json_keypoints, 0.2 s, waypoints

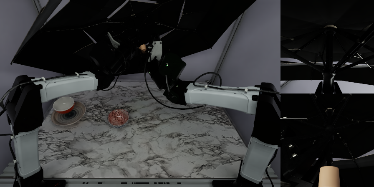R 395 -6 412, 86 43 27, 47 -87 -11, 22. L 440 15 462, 68 -57 46, -62 -11 78, 16. Camera -173 5 657, 76 -1 -65, 0 -100 1
{"right": {"points": [292.2, -58.0, 380.2, 385.5, 12.4, 414.4, 405.4, -24.2, 409.9]}, "left": {"points": [358.8, 83.2, 406.3, 429.3, 12.9, 475.6, 451.5, 16.8, 447.7]}}

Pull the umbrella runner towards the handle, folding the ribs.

{"right": {"points": [300.5, -77.0, 410.6, 394.3, -10.6, 448.7, 409.9, -37.7, 444.3]}, "left": {"points": [346.8, 72.8, 396.6, 412.5, -11.4, 452.2, 425.1, -9.4, 436.8]}}
